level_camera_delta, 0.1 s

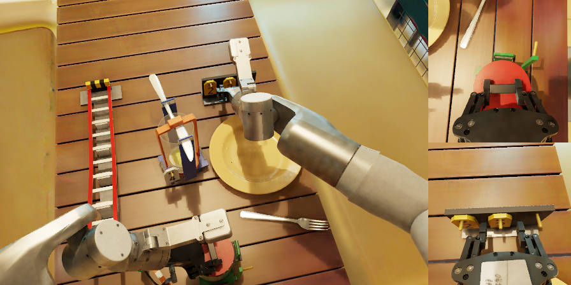R 45 740 580, -15 62 77, 98 0 19, 42. L -6 707 166, 61 77 18, 27 1 -96, 34. Camera 809, 0 87 50, 100 0 0

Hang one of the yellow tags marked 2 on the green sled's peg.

R498504506500500500501 L500506501500500500466
